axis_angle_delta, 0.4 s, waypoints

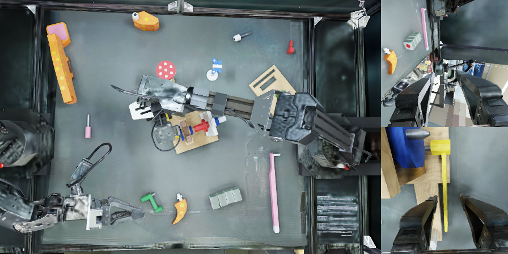R 97 45 30, -17 -14 -98, -31 95 -8, 37. L -148 89 227, 0 -96 -28, 5 -28 96, 36. Camera 10 10 846, 5 -6 -100, 1 -100 6

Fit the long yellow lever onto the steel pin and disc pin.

right position: 0.4 -0.3 -0.3; rotation: -0.92 0.24 -0.32 0.6; gripper: 3.8
left position: 0.0 0.0 0.0; rotation: 0.52 0.38 0.77 0.2; gripper: 3.6
